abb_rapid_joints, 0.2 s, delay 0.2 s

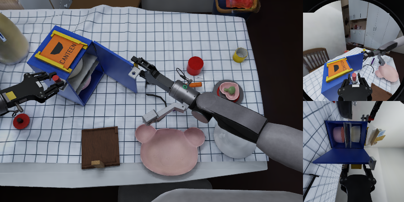R joints 41 24 -79 -73 -42 -1 -22, 517 114 161, 60 80 0, -1 0 100, 55. L joints 23 64 -17 -93 -48 6 -58, 429 337 238, 58 -72 -37, -78 -62 0, 32. Camera 116 73 856, 37 -1 -93, -1 -100 0
T_ROB_R: MoveAbsJ [41.2,24.0,-78.7,-72.7,-41.9,-1.0,-21.6], vmax, fine, tool0;
T_ROB_R: g_MoveTo 55.2;
T_ROB_L: MoveAbsJ [22.7,63.9,-17.5,-92.7,-47.8,5.9,-57.7], vmax, fine, tool0;
T_ROB_L: g_MoveTo 31.6;

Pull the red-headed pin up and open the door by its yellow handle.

T_ROB_R: MoveAbsJ [38.1,32.7,-78.9,-82.0,-42.4,0.3,-22.8], vmax, fine, tool0;
T_ROB_R: g_MoveTo 56.0;
T_ROB_L: MoveAbsJ [30.3,62.7,-28.1,-92.4,-47.7,6.0,-63.2], vmax, fine, tool0;
T_ROB_L: g_MoveTo 34.1;
